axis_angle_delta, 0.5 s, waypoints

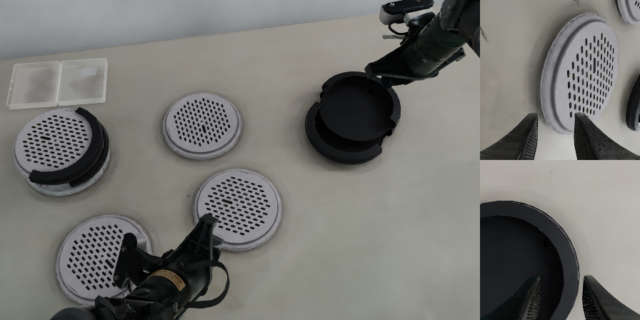R 485 -386 97, 32 5 -95, 10 -99 -2, 34. L 239 -20 54, 57 -42 -70, 56 -43 71, 29. Camera 7 -28 709, 50 -8 -86, -16 -99 0

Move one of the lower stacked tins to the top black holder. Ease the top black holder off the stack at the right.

right position: -1.0 -1.5 -0.1; rotation: 0.54 0.79 0.29 1.3; gripper: 3.5
left position: 0.5 0.1 -0.6; rotation: 0.00 0.35 0.94 1.5; gripper: 2.8
